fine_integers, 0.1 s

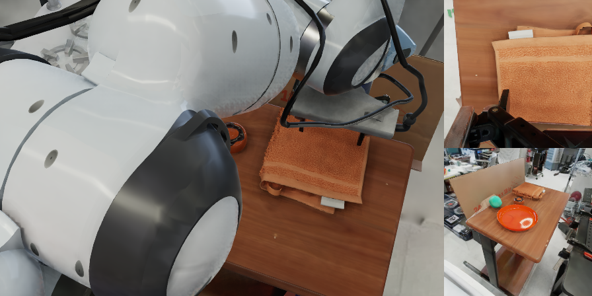R 661 -119 129, 0 0 -100, -13 99 0, 89. Camera 98 -184 874, 52 24 -82, 42 -91 0
66145,-11896,12885,1981,-31327,-31,8927

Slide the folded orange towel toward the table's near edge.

66890,-12130,12402,2145,-31323,81,8960
